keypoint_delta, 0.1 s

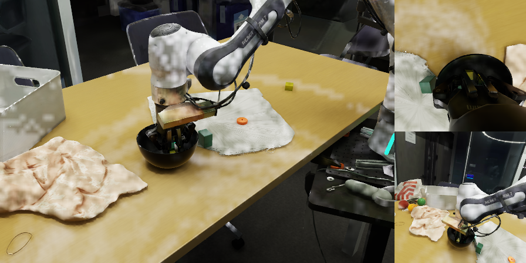R -68 578 853, 0 100 1, -89 1 -45, 25. Camera 606, 0 51 86, 100 0 0

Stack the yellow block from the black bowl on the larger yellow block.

R502452504477500487522499509
